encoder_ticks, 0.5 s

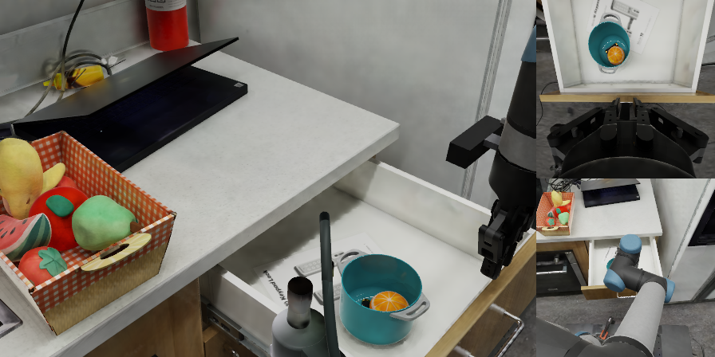R joints -203 -96 136 -131 -88 -28, 382 -7 216, 2 2 -100, 9 -100 -2, 26. Camera 149 595 746, 60 -55 -58, -67 -74 0
-259,954,3601,560,1044,1732,26

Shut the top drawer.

-333,966,3798,330,1047,1659,26
